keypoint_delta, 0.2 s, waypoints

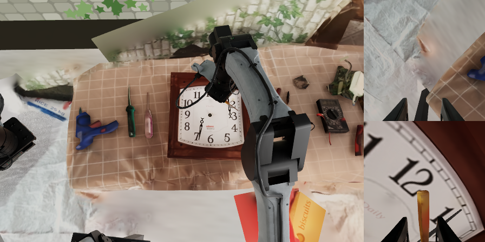R 126 655 365, 6 100 6, 68 -9 73, 27. L -384 534 150, -25 96 10, 65 9 76, 31. Camera 702, 0 92 39, 100 0 0

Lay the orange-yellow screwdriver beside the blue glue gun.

R500508503496501499502500505 L500500500503500503497499496
